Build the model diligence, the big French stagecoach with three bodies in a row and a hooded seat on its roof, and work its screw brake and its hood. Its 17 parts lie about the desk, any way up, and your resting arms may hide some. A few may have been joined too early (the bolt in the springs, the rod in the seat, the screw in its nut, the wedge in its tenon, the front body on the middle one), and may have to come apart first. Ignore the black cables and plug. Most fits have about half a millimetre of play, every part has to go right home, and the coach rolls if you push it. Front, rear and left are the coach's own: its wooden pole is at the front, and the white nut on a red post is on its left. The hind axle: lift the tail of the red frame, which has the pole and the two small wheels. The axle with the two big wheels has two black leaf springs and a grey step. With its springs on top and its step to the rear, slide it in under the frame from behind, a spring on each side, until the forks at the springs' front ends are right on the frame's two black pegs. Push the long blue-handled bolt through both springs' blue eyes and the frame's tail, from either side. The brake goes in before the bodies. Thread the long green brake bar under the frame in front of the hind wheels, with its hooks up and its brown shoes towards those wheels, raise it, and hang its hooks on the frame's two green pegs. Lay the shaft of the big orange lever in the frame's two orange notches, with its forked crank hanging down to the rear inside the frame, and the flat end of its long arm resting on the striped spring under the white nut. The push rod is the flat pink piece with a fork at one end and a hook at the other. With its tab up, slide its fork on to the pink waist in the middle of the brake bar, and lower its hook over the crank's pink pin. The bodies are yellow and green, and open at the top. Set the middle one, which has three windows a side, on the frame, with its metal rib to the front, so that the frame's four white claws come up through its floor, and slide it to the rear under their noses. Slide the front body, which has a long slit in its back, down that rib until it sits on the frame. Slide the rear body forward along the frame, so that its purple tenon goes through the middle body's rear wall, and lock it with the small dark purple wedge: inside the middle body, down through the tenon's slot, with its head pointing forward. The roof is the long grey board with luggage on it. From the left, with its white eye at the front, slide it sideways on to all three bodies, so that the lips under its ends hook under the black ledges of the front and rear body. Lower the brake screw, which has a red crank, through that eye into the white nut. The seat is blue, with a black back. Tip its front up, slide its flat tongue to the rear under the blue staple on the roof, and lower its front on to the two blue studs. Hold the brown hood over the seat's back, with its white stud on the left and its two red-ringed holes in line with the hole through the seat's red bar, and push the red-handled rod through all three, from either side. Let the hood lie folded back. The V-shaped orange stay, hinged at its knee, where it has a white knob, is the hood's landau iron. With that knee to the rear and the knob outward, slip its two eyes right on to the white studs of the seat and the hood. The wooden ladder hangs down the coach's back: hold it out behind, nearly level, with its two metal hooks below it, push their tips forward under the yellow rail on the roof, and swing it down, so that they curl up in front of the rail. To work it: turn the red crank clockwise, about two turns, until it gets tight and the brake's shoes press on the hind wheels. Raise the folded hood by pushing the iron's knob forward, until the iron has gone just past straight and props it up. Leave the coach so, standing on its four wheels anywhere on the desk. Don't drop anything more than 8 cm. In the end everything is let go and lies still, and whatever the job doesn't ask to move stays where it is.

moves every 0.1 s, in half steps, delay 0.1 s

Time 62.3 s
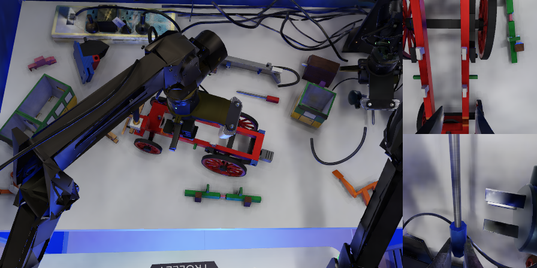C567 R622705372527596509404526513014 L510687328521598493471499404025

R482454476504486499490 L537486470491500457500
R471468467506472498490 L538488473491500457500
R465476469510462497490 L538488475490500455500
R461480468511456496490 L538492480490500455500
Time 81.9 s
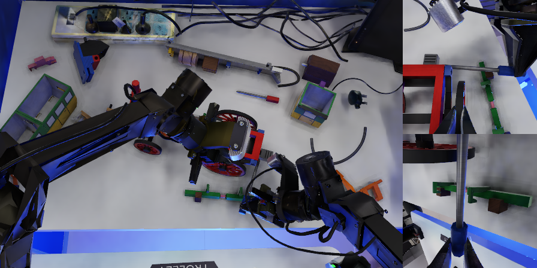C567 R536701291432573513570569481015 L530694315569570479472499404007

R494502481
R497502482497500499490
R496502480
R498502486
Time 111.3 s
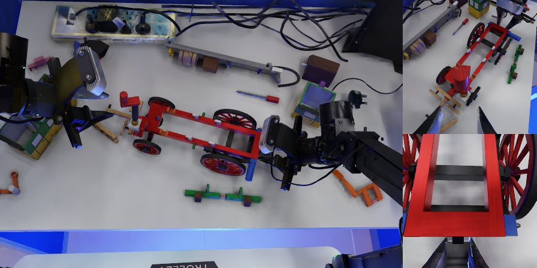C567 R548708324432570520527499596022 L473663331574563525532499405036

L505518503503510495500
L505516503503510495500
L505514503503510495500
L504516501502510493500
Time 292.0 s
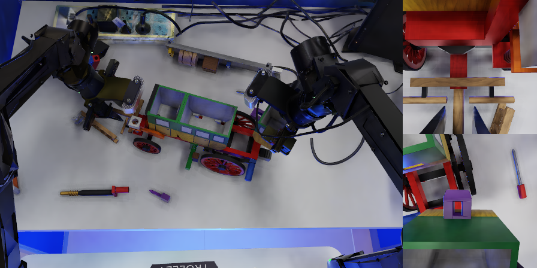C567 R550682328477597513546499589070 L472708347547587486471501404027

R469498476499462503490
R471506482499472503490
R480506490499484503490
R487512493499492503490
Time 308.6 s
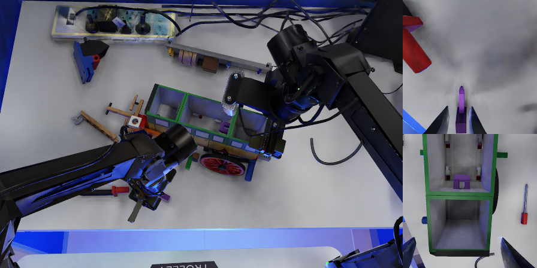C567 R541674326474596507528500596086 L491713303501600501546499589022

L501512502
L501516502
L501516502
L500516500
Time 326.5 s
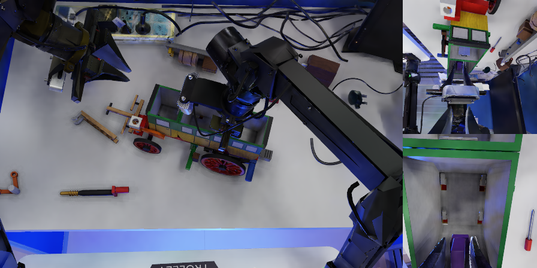C567 R524683331483598504527501596027 L481653340570571493508501600015

R500494500
R500494500
R500494500
R504472499
R508452498
R510438497
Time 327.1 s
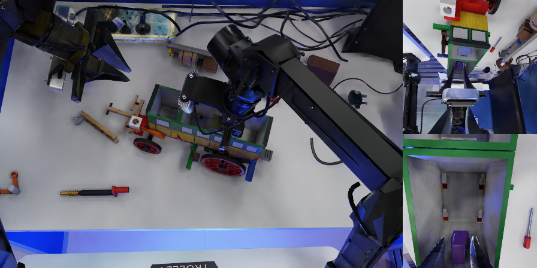C567 R525679331482598505527500596028 L481653340570571493508501600015

R513438494
R508464493
R505490494
hold
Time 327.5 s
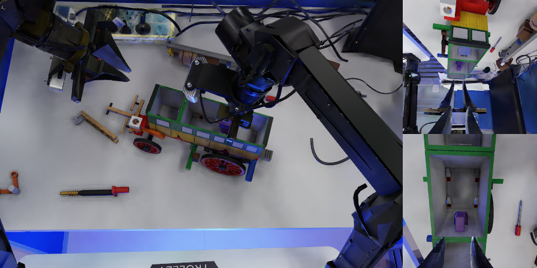C567 R527671330482598505528500596028 L481653340570571493508501600015

hold
hold
R526502511500508500500 L489498493509506508530
R555502521500518500500 L477494488517510514530
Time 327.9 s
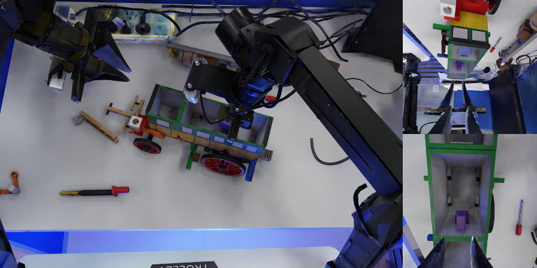C567 R527671330483598505528500596028 L481653340570571494509501600022

R565500526501522502500 L472492486520510517517
R561498527503522501500 L473492488522512518500
R561498527501522502500 L474498489522514518500
R558500524501520502500 L475502493521514519500
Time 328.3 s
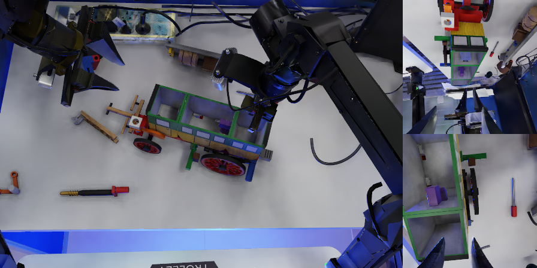C567 R541671336484598507543500590028 L476652338562578499516489598045

R562500523501520502500 L480504496519516519500
R564498524501520502500 L482506497521516519500
R560498523501520502500 L483506499520516517500
R560500525501520502500 L485508507520516517500
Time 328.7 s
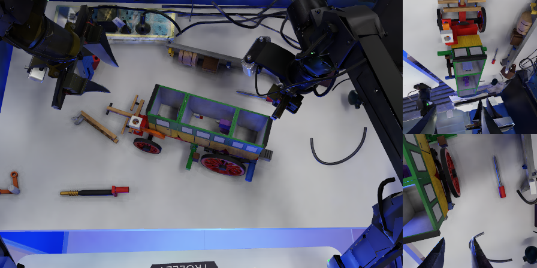C567 R555671340485598510556500583028 L474652337554584502527480594045

R562498524501522502500 L487510511522518518500
R558500526501520502500 L489508512521518519500
R560502525500520500500 L490510516520518517500
R563502526500522500500 L493512519522518516500
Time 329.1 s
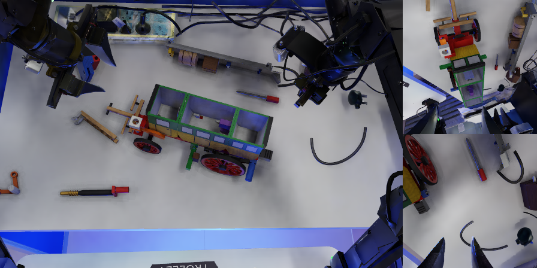C567 R567671345487598512567500574028 L472654339547588507539473588045

R560502525499520503500 L494516521520518517500
R534502514499512503500 L498520526523522520500
R506502505 L499522532526524523500
R494502500 L504526541528528523500
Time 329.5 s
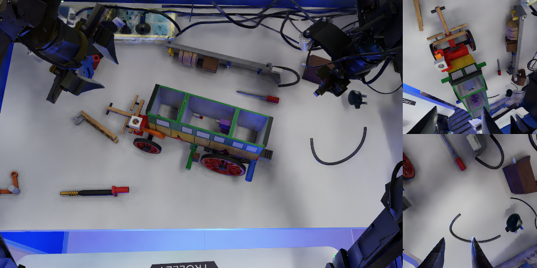C567 R575671348488598513574500567028 L472657343539591513553466578045

R496502501 L507528544526528523500
L513532546527528525500
R496502501 L516528545529528525500
L519528548530528522500
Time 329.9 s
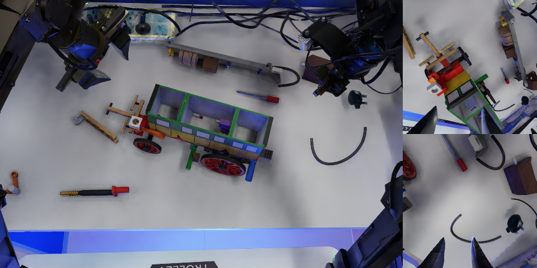C567 R575671348487598513574500567028 L476662350531593520570464562045

L523532552528528523500
L528536554528530523500
L533536552528530523500
L537534551530528522500
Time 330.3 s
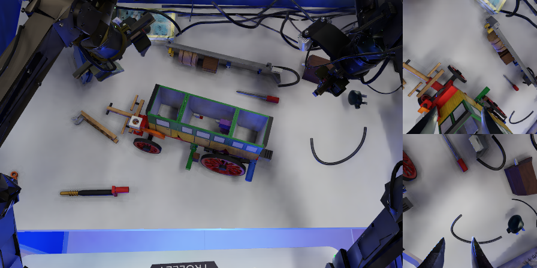C567 R575671348487598513574501567028 L482669359525593529584465542045

L541536550529528525500
L545538549529528525500
L547538548528528523500
L528520535521518514500
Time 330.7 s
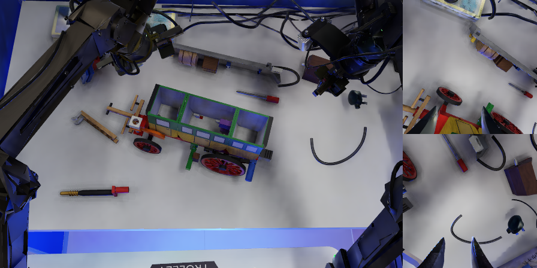C567 R575671348487598513574501567028 L492678366519590538594471520045

L529522533521516514500
L539530536524518517500
L536528528522516516500
L541530523519518515500
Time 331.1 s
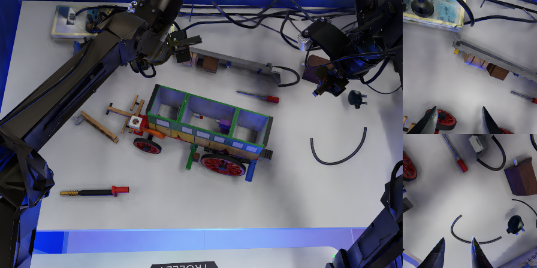C567 R575671348487598513574501567028 L498683370518588544597476508045

L543528530524518516500
L536526528522516516500
L542530520522518516500
L545528522522516516500
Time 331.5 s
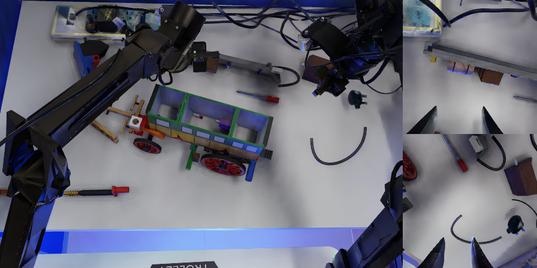C567 R575671348487598513574501567028 L507691373517584551599485493045

L545530522521516514500
L526516515516508510500
L517504515515506508500
L517506515515506508500
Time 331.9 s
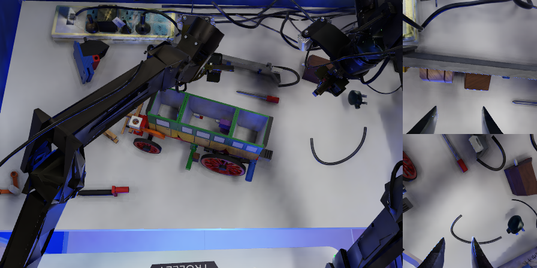C567 R575671348487598513574501567028 L514696375517581556598491484045

L520512510513506508500
L519510509513506507500
L514506510513504507500
L510504512511502507500
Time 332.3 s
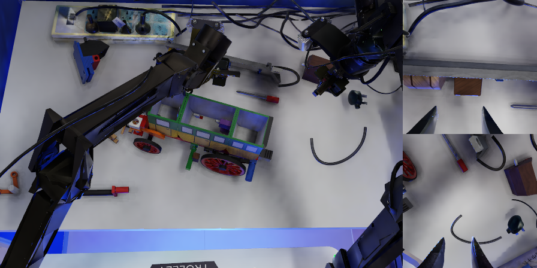C567 R575671348487598513574501567028 L518699375517579558598494479045

L509502510510502505500
L509500508510502505500
L509498510512502505500
L507502508510502505500
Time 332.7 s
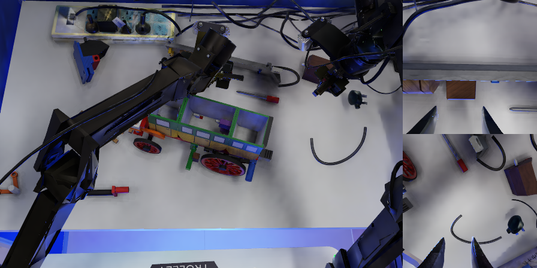C567 R575671348487598513574501567028 L520701375517578561597497476045

L502500508508500504500
L499494509505498503500
L496492508505498503500
L496492508505498503500
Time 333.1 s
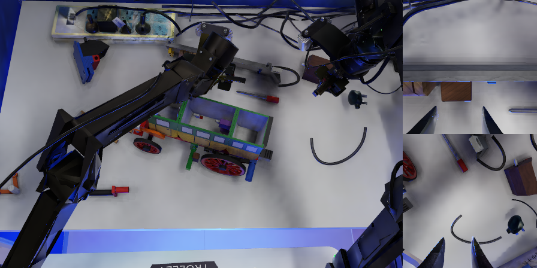C567 R575671348487598513574501567028 L521702375517577561597498475045

L496492508505498503500
L495492506505498503500
L497494505
L499494504
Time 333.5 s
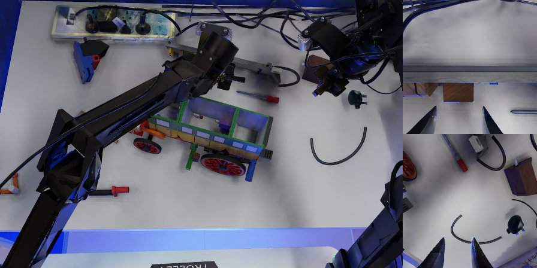C567 R575671348487598513574501567028 L520702376516577562597500476045

L501496502
hold
hold
hold
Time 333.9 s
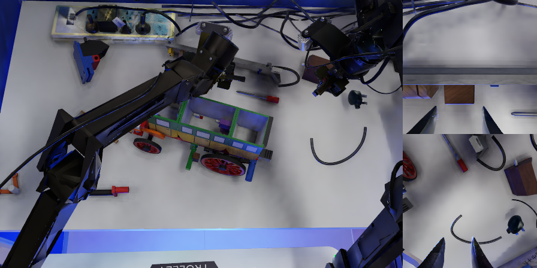C567 R575671348487598513574501567028 L521702376516576563597500476045

hold
L501510510
L502520520
L503528524
L500530521
